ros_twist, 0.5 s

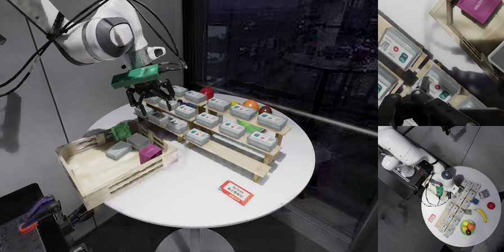R 569 58 143, 22 -12 -97, -65 72 -24, 83. Camera 200 -490 453, 60 64 -49, 73 -69 -1

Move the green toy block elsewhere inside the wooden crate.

twist: {linear: {x: -0.079, y: 0.124, z: 0.040}, angular: {x: 0.62, y: 0.42, z: 0.82}}
gripper: {position: 0.084}
